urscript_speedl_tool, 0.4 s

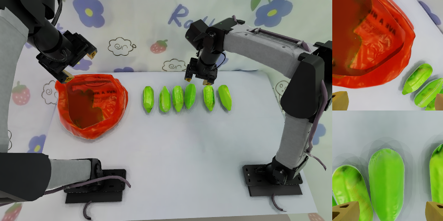R 143 540 412, -7 99 9, 98 9 -19, 53. L -234 371 328, -1 94 34, 65 -26 71, 69. Camera 640, 3 89 45, 100 -3 0

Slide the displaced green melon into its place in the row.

speedl(in_tool([-0.001, -0.001, -0.001, 0.00, 0.00, 0.00]), a=5) # right
rq_move(111) # right
speedl(in_tool([0.037, -0.028, -0.021, 0.00, 0.04, -0.10]), a=5) # left
rq_move(64) # left
